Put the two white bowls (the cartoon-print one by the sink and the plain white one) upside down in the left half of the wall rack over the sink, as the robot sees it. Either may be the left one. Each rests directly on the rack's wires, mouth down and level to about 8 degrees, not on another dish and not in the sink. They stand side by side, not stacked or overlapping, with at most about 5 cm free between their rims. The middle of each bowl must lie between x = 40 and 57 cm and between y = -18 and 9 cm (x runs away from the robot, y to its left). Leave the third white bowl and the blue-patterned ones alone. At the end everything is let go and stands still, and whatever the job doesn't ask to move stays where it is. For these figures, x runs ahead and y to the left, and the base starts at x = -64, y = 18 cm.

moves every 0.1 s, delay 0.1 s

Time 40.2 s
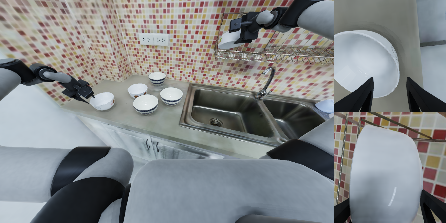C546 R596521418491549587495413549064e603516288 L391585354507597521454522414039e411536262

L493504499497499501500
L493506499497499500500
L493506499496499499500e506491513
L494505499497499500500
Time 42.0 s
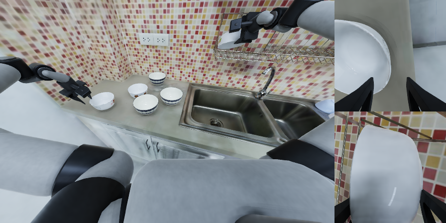C546 R596521418491549587495413549064e603516288 L387586354507599515456517412039e413531269

R498496501494500500525
R496508493491499500506
R498516488488500500500
R499516485486500500500
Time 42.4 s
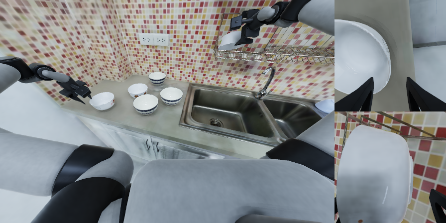C546 R596521418492556582494417556089e601514290 L387586354507599515456517412039e413531269

R501512484487500500500
R501509484489500500500
R499504484492499500500
R500500484494499500500
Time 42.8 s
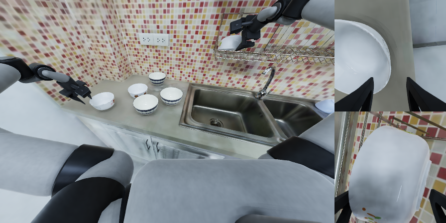C546 R597527412493569572493428569089e601512288 L387586354507599515456517412039e413531269

R502493484497500500500 L500511502
R503490483 L500521505
R502486480 L500528505
R501481477 L499529504
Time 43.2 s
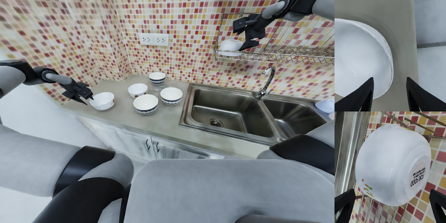C546 R597525406493572569493431572089e605511284 L387590355507598516457518412039e414532271

R502476475 L499526504
R502476475 L500523503e509503517
R502479478 L500519503e509501516
R500488487 L502508503
